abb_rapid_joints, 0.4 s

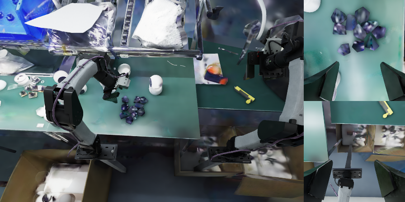R joints -12 84 110 -88 -6 -11, 265 -391 325, 47 0 -88, 0 -100 0, 87. L joints -8 95 78 -76 35 93, 274 234 149, -12 -56 -82, -98 18 2, 86. Camera -172 37 886, 48 2 -87, 3 -100 -1
T_ROB_R: MoveAbsJ [-12.3,84.2,110.0,-88.3,-5.7,-10.9], vmax, fine, tool0;
T_ROB_R: g_MoveTo 87.0;
T_ROB_L: MoveAbsJ [-8.3,95.2,78.2,-75.7,34.8,92.8], vmax, fine, tool0;
T_ROB_L: g_MoveTo 86.0;

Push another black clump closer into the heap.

T_ROB_L: MoveAbsJ [-7.5,89.1,70.1,-62.5,34.3,73.9], vmax, fine, tool0;
T_ROB_L: g_MoveTo 25.5;
